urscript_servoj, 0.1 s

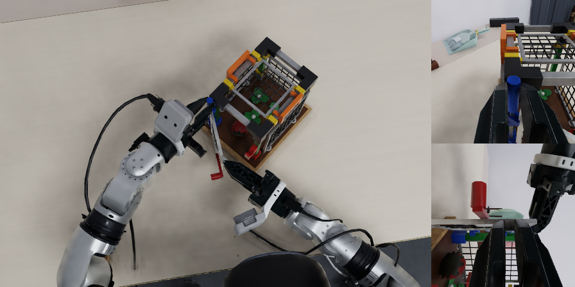R joints -18 -35 37 -21 -58 -2 2, 286 21 111, 65 76 0, 0 1 100, 8. L joints -47 47 -29 -4 -57 21 -13, 388 51 160, 68 -71 -17, -72 -69 1, 10. Camera 81 62 938, 29 -2 -96, -8 -100 0
servoj([-0.3228, -0.6097, 0.6461, -0.3649, -1.0149, -0.0271, 0.0400]) # right
rq_move(231) # right
servoj([-0.8288, 0.8264, -0.5091, -0.0690, -0.9904, 0.3733, -0.2257]) # left
rq_move(223) # left

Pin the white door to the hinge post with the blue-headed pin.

rq_move(255) # right
servoj([-0.8117, 0.8110, -0.5321, -0.0510, -0.9596, 0.3504, -0.2302]) # left
rq_move(255) # left
